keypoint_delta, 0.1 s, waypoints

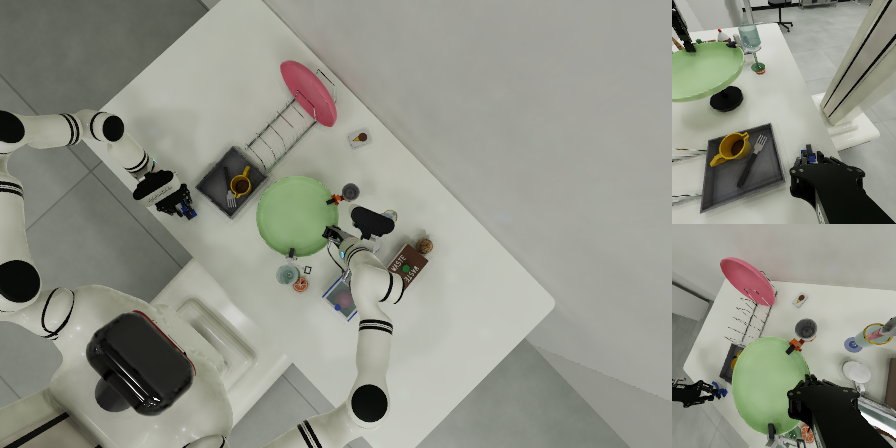R 15 1232 74, -24 90 36, 88 36 -32, 4. L -368 1308 133, 27 87 -42, -84 0 -54, 21. Camera 1354, 1 100 7, 100 -1 0

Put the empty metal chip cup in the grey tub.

R499500500506502499498498502 L491474514496501498503501503
